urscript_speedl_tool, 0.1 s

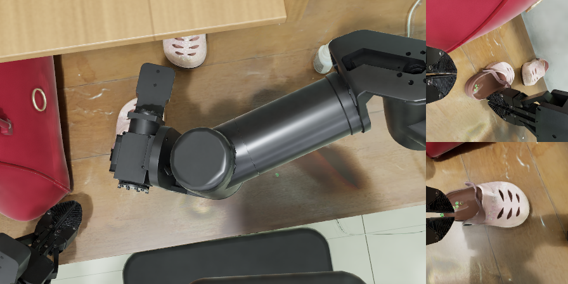R -119 1000 123, -11 99 4, 98 12 -18, 5. L -225 981 48, 39 62 69, 87 0 -49, 0. Camera 1069, 0 99 16, 100 0 0

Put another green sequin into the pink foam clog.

speedl(in_tool([0.000, -0.043, 0.074, 0.07, -0.01, 0.01]), a=5) # right
rq_move(247) # right
speedl(in_tool([0.000, 0.000, 0.000, 0.00, 0.00, 0.00]), a=5) # left
rq_move(255) # left
